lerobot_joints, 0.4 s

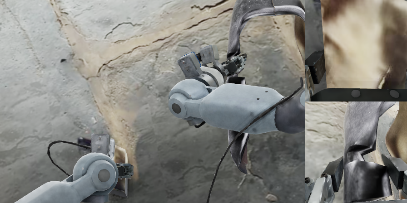R joints -6 68 -76 66 103 -21 77, 576 -290 148, 49 -62 -61, -5 -72 69, 57. L joints 34 -49 45 -101 -103 32 -61, 341 113 97, 20 -5 -98, -20 -98 1, 89. Camera 102 38 1428, 29 -5 -95, -18 -98 0
{"right_j1.pos": -5.6, "right_j2.pos": 67.6, "right_j3.pos": -76.2, "right_j4.pos": 66.2, "right_j5.pos": 103.5, "right_j6.pos": -20.9, "right_j7.pos": 77.5, "right_grip.pos": 57, "left_j1.pos": 33.5, "left_j2.pos": -49.1, "left_j3.pos": 45.3, "left_j4.pos": -101.5, "left_j5.pos": -103.3, "left_j6.pos": 31.5, "left_j7.pos": -60.6, "left_grip.pos": 87}

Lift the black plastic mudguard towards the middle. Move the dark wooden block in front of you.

{"right_j1.pos": -5.4, "right_j2.pos": 67.6, "right_j3.pos": -76.6, "right_j4.pos": 66.3, "right_j5.pos": 103.8, "right_j6.pos": -20.6, "right_j7.pos": 77.4, "right_grip.pos": 16, "left_j1.pos": 28.5, "left_j2.pos": -52.1, "left_j3.pos": 52.0, "left_j4.pos": -99.2, "left_j5.pos": -102.3, "left_j6.pos": 32.0, "left_j7.pos": -58.4, "left_grip.pos": 46}
